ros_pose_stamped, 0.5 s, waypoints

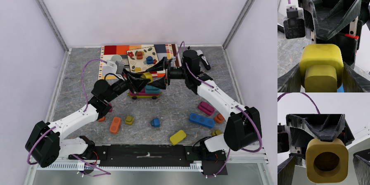R 275 -17 309, 14 98 -17, -44 -10 -89, 67. L 268 2 312, 52 -82 22, -81 -40 43, 42. Camera -167 8 951, 49 3 -87, 1 -100 -3
right_pose: {position: {x: 0.2754, y: -0.0166, z: 0.3091}, orientation: {x: -0.734, y: 0.218, z: 0.097, w: 0.636}}
right_gripper: {position: 0.0673}
left_pose: {position: {x: 0.2683, y: 0.0017, z: 0.3125}, orientation: {x: 0.600, y: -0.169, z: 0.583, w: 0.521}}
left_gripper: {position: 0.0417}

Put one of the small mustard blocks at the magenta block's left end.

right_pose: {position: {x: 0.2696, y: -0.1240, z: 0.3033}, orientation: {x: -0.746, y: 0.260, z: 0.027, w: 0.612}}
right_gripper: {position: 0.0679}
left_pose: {position: {x: 0.2772, y: 0.0112, z: 0.3006}, orientation: {x: 0.628, y: -0.189, z: 0.579, w: 0.484}}
left_gripper: {position: 0.0242}
